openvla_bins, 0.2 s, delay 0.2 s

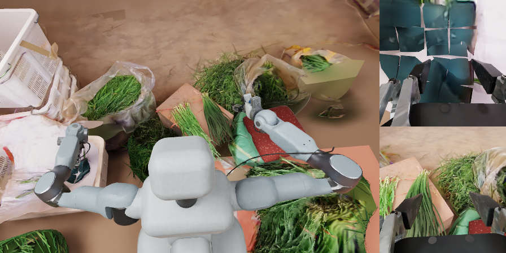R 282 -145 1230, -23 -39 89, 95 -30 11, 74. L -699 234 1310, -31 68 66, -24 -73 64, 63. Camera 1505, -2 -49 -87

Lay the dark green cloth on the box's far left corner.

127 128 128 128 127 127 189 128 128 128 128 128 128 58
